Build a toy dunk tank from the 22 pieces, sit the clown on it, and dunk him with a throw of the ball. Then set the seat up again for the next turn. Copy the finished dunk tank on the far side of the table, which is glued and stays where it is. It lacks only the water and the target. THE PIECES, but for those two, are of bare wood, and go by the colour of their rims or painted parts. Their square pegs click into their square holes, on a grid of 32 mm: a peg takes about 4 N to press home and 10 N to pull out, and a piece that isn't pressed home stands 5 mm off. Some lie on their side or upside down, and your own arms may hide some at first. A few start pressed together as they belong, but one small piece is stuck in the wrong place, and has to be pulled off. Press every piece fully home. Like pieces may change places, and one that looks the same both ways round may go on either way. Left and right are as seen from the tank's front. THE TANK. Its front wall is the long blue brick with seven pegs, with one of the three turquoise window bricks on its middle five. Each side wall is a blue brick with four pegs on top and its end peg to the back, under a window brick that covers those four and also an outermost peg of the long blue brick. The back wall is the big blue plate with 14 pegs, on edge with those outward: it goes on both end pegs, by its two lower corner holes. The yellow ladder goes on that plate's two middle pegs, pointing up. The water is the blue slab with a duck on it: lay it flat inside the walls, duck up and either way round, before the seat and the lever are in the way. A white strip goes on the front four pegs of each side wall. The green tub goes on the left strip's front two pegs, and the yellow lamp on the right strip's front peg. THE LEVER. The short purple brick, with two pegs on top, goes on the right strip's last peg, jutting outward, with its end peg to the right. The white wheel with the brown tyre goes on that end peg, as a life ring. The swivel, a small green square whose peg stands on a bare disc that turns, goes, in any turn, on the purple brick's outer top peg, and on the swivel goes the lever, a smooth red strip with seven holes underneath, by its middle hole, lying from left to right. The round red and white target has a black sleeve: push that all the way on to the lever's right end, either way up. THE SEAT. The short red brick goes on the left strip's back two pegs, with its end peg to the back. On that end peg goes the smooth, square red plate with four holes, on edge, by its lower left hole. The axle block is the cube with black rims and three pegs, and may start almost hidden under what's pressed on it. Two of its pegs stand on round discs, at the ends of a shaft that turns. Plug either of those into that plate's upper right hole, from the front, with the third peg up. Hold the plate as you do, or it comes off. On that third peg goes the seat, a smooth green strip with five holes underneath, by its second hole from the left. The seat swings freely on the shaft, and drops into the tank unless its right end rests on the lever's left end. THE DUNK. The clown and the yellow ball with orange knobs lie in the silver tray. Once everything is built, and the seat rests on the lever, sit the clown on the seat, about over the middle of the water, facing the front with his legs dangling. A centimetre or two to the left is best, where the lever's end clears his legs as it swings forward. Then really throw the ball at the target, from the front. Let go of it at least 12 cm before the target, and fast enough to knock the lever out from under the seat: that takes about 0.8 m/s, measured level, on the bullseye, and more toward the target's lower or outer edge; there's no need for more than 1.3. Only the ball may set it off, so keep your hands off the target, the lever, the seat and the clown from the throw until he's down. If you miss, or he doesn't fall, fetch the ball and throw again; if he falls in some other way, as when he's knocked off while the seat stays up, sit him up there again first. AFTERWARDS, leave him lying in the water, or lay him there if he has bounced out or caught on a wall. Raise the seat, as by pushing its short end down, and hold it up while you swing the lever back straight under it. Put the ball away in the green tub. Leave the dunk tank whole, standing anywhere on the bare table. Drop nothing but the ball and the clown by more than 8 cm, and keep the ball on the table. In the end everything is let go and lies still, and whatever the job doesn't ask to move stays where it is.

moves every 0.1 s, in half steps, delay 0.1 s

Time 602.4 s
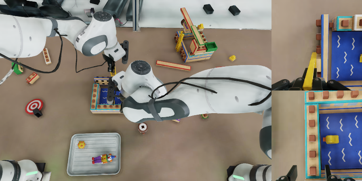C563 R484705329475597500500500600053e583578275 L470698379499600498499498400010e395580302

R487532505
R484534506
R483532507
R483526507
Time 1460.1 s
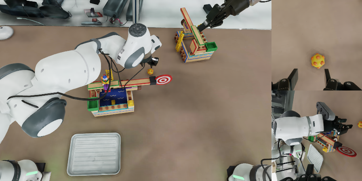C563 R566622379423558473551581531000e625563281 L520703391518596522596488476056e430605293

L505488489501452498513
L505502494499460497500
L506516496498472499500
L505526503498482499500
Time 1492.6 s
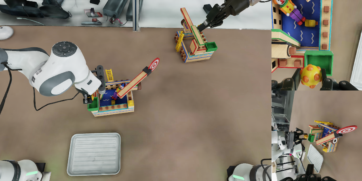C563 R566622379423558473551581531000e625563281 L447688332497600500517500402040e380555260

L508498479501508494490
L506498478500506496490
L506498478500506496490
L506498478500506496490
L506498478500506496490
L506498478500506496490
L506498478500506496490
L506498478500506496490
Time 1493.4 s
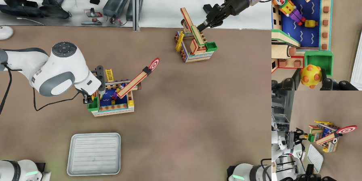C563 R566622379423558473551581531000e625563281 L447688332498600500517500401040e380555260

L505496480500504496490
L503494484
L502490487
L501490489
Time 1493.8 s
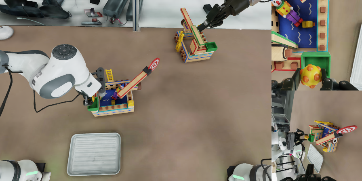C563 R566622379423558473551581531000e625563281 L448689331498600500515500401040e380555259

L501490489
L501490489
L501490489
L501488489
L501490489
L500490491
L501494494
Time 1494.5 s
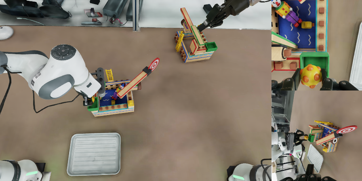C563 R566622379423558473551581531000e625563281 L448688330499600500515500401039e379555259

L500494496
L500496496
L500496496
L500496496
L500496496
L500496496
L501496498
L501496498
hold
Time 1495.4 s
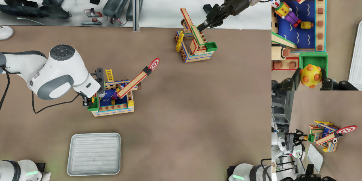C563 R566622379423558473551581531000e625563281 L448688329500600500515500401039e378554258

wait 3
L500508500
L501516498
L501522498
L502526501
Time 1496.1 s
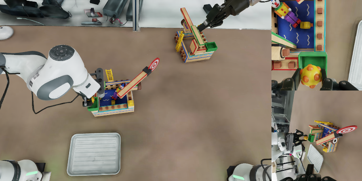C563 R566622379423558473551581531000e625563281 L448688329500600500515500401039e378554258

L504528502
L505530504
L505532507
L507534508
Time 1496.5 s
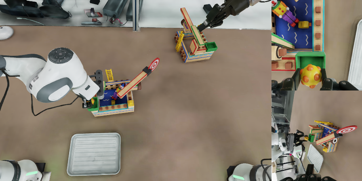C563 R566622379423558473551581531000e625563281 L447690328501600500515500401039e378554258

L506530510
L508526511
L508522511
L508520511
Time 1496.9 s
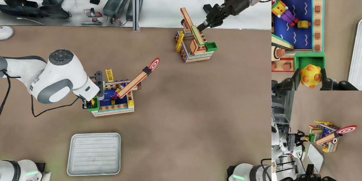C563 R566622379423558473551581531000e625563281 L447691328501600500515500401039e379555259

L508520511
L508520511
L508518511
L508512511
L508504511
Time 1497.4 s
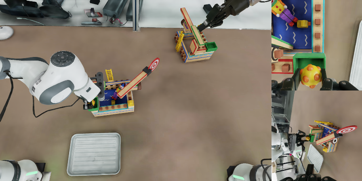C563 R566622379423558473551581531000e625563281 L447694328501600500515500401039e381555260

L506498510
L502494505
L498494499
L495496496
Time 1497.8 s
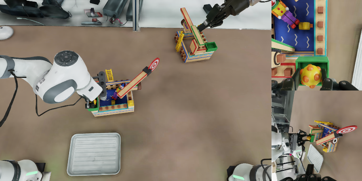C563 R566622379423558473551581531000e625563281 L449694329500600501514501401039e383556261

L495496496
L495496496
L495496496
L494498495
L494498495
L494498495
L494498495
R482518496510492498540 L497498496
R463538493520484496540 L498498499
R443562490538470494540 L500496500
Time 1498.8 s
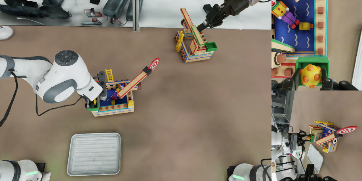C563 R565622379424559473550580532008e625563281 L449694329500600500514500401039e383556261

R429580486551458491540
R424586483558448490530 L500496500500500500517
R428582483561440489518 L500498500500500500517
R435578487561436489505 L498498499500500500517
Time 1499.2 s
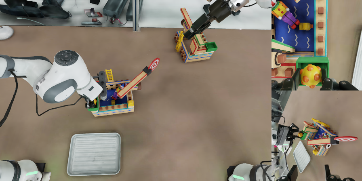C563 R555631378429566474545570556052e622563280 L449694330500600500514500401039e383556261

R443574490559434488500 L498498499500500500514
R448570493556432489500 L498470499
R449570495554430488500 L496442498
R448568497553428488500 L521416526510500503500
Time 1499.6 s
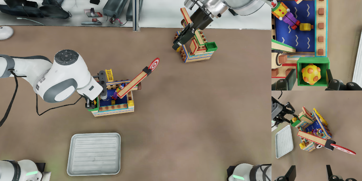C563 R543644375443578475520544588057e616564280 L449693330500600500514500401056e383555261

R447566499551426487500 L543400549521500503500
R444566502546424487500 L564410580541500507500
R441566503544422488500 L577432597555498511500
R437570505540420486500 L577462593551498509460
